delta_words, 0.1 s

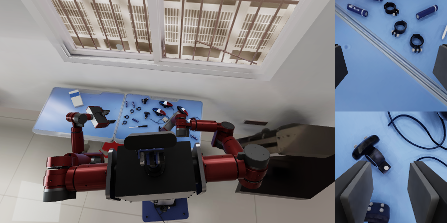R -19 1190 529, -30 93 22, 62 1 79, 31. L -407 1174 591, 54 75 39, 55 3 -83, 78. Camera 1267, -1 88 47, 100 1 0

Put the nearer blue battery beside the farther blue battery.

R right 58 near 20 tipnear 4 cw 2 tipright 6 open 1 L right 0 tipaway 0 close 1
